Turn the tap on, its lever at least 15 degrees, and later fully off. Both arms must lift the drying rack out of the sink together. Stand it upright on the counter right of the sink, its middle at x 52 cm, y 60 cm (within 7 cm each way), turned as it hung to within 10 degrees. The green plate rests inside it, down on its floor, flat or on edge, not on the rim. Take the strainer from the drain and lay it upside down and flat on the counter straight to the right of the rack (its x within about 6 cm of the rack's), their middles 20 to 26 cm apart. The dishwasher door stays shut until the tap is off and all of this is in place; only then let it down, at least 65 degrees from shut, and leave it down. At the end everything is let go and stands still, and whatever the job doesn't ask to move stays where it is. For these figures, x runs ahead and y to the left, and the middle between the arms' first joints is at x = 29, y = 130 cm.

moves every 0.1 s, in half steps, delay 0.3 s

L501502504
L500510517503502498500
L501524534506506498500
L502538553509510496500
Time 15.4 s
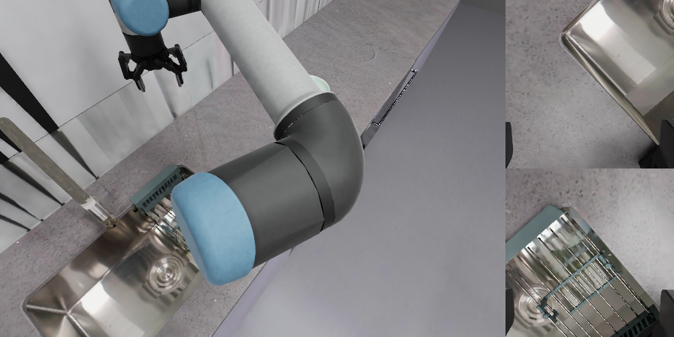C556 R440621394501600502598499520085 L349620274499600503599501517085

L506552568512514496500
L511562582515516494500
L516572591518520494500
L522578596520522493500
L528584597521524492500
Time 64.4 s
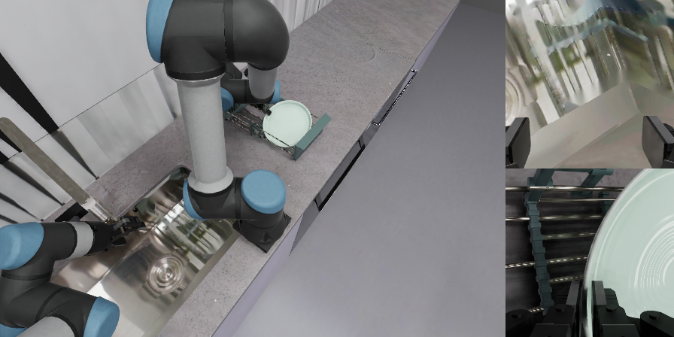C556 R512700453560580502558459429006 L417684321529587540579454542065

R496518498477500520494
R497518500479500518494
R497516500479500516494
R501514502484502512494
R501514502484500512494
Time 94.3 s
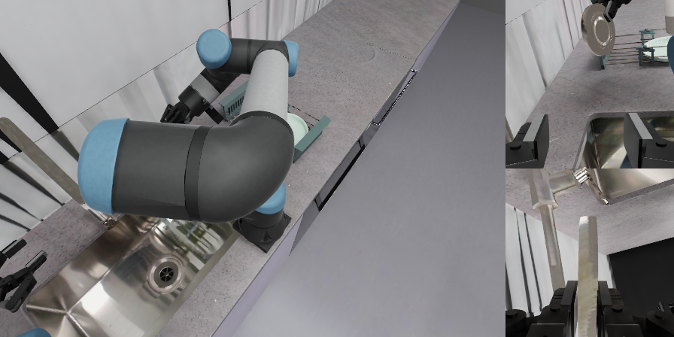C556 R435646374428543445548474416011 L386641297537522590590517459044

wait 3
R502500506497502500490
R507496532495508496490
R518492571488516491490
R532490616483526488490
R549490651476536485490
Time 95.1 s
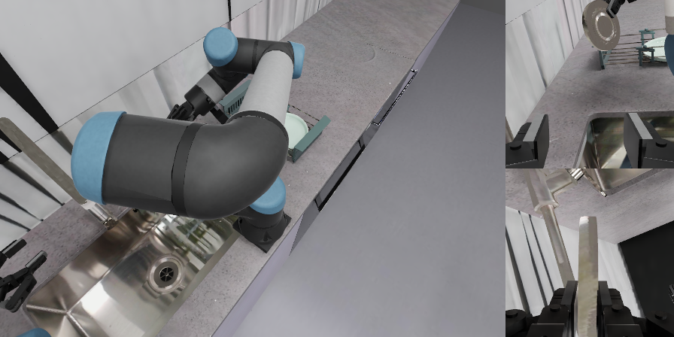C556 R436645375427542446544468416011 L386641297537522590590517459044

R569496681471542484490
R593504703466548481490
R617518720461552482490
R644532725458558484490
R669550725455560486490
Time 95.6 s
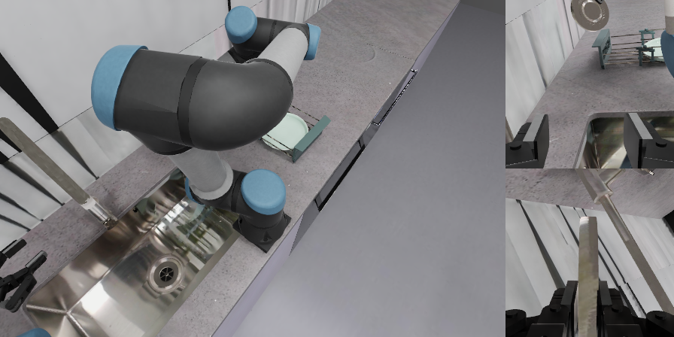C556 R448644410419542460515448416011 L386641297537522590590517459044

R692570716453562488490
R710588700452560489490
R723604677452560493490
R728614654453558498490
R725622626456556501490
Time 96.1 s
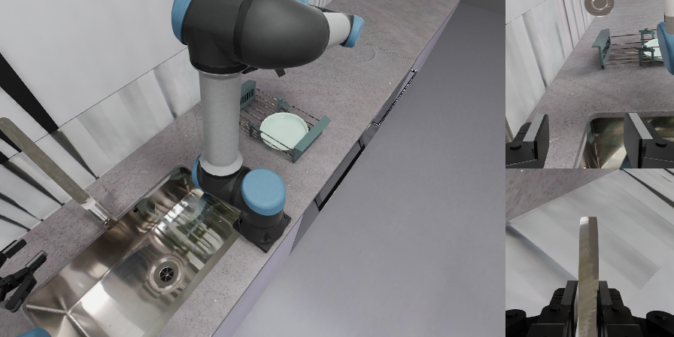C556 R483654455411542483476424439011 L386641297537522590590517459044

R712626599458552501490
R694624572462548503490
R668614551468540504490
R640596533474534505490
R604574522481524504490
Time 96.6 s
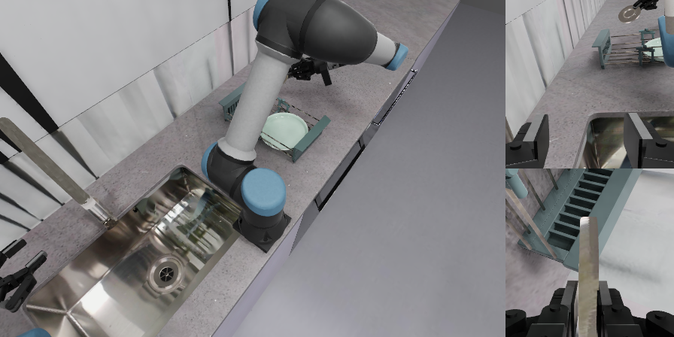C556 R533681486410542508457411485011 L386641297537522590590517459044

R564548512490516503490
R528522507496506501490
R507508502
hold
hold
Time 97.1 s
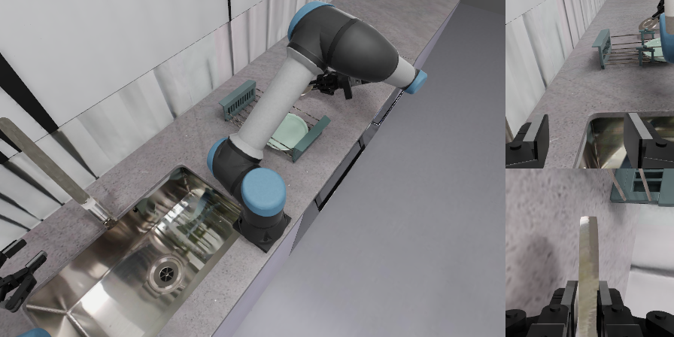C556 R558698492411542520459409509011 L386641297537522590590517459044

hold
hold
hold
hold
R500508500
R500516500
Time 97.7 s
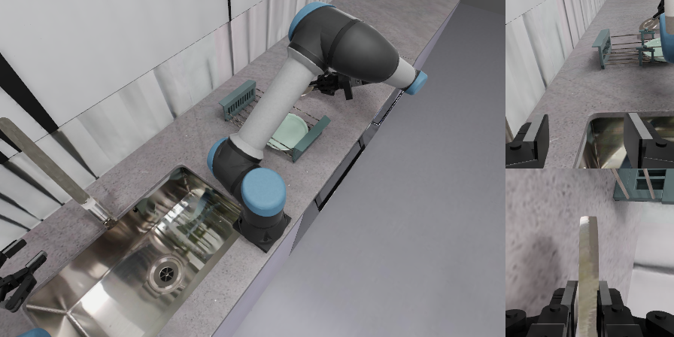C556 R559699492412542520459409509011 L386641297537522590590517459044

R500522500
R499522498
R499520498
R499518498
R499518498
R499516498
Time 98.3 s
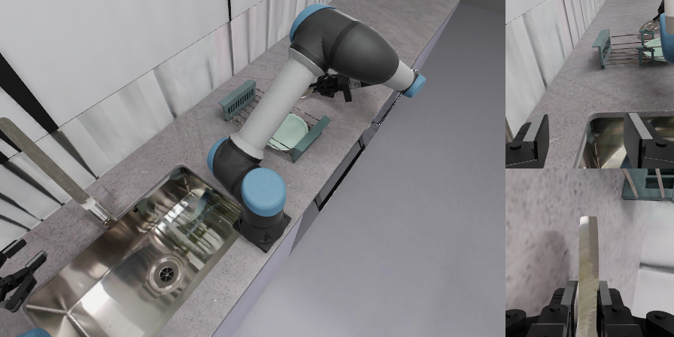C556 R559702493412542520459409509011 L386641297537522590590517459044

R498514497
R498514497
R498510497500500500539
R499506498500500500539
R498502497498500501539
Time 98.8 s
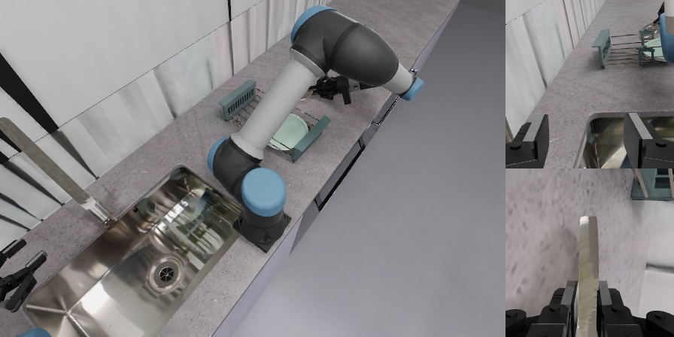C556 R559705493412542520459409509011 L386641297537522590590517459044

R498500497498500501528
R499500498500500500516
hold
hold
hold
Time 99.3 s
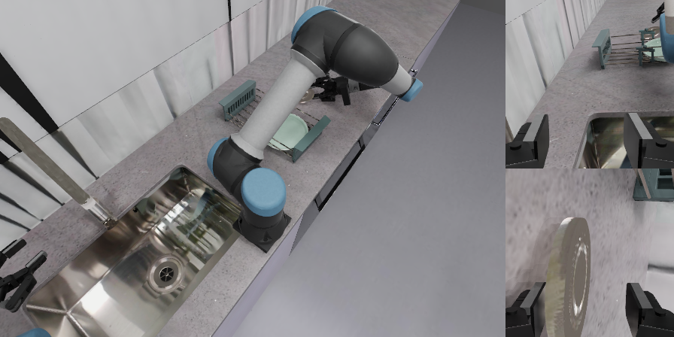C556 R559706493412542520459409509048 L386641297537522590590517459044

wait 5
R498502501498500487500
R496504501494500475500
R494506502491500462500
R494504502490500460500
R494506502492500459500
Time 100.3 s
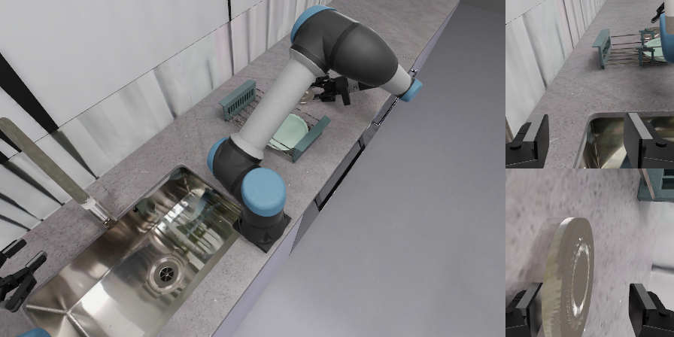C556 R559707492415549519452413511050 L386641297537522590589517459044

R494506502491500462500
R500506500493500470500
R507502500494500479500
R513500498497500490500
R515500496
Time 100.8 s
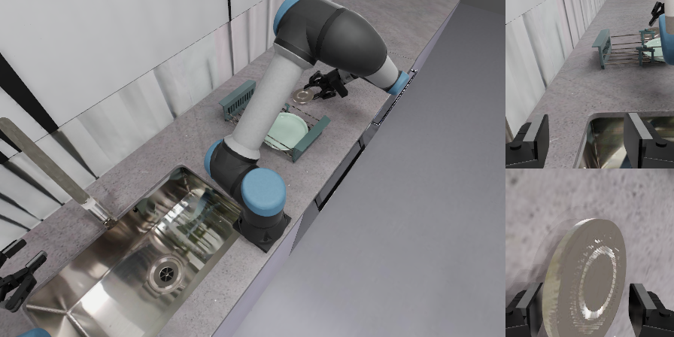C556 R558709493434573515429432516050 L386641297537522590589517459044

R515498496
R519496498
R516488498
R514482499
R509476498
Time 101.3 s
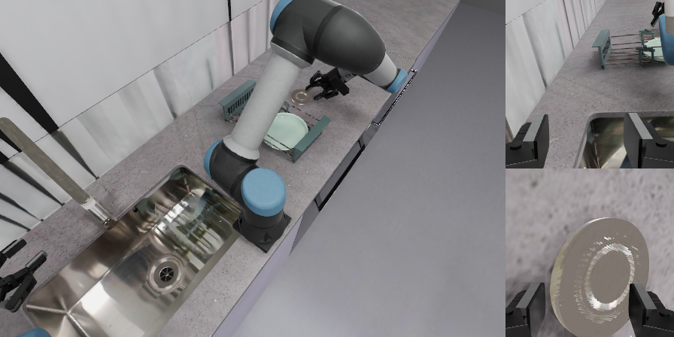C556 R561708492437576514426435517050 L386641297537522590589517459044

R508472501
R507470502
R507468502
R507470502
R506470501
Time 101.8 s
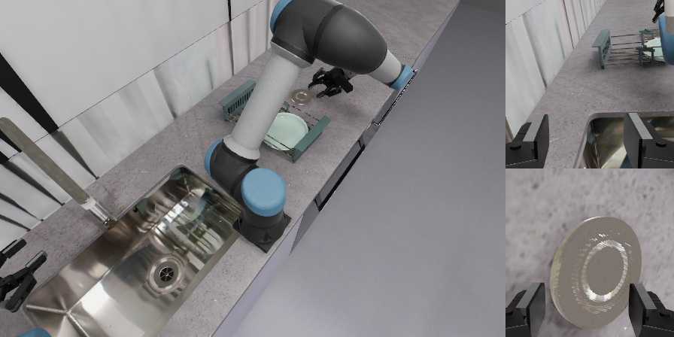C556 R563704491437576514426435517050 L386641297537522590589517459044

R504480502
R504488502
R505496504
R504496502
R504498502
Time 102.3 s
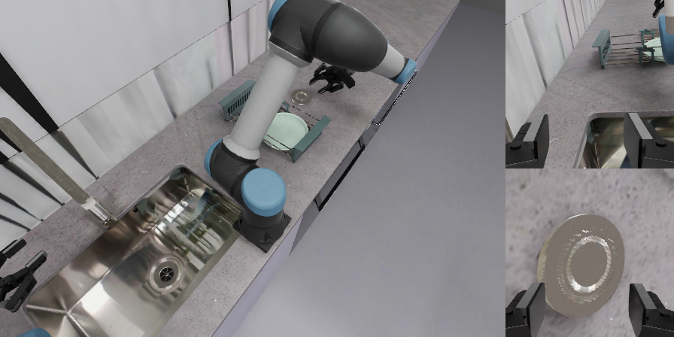C556 R563699491437576514426435517050 L386641297537522590589517459044

hold
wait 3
L499508508497500502500
L496530531492500506500
L494560559482500513500
L497590582474502522500
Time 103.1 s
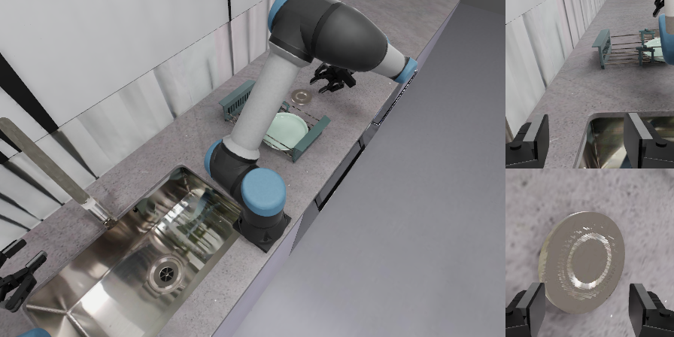C556 R564699491437576514425436517050 L386641297537522590590517459044

L504612592468504531500
L511628592466508538500
L521628582466510541500
L525616566470512540500
L525592546476512535500
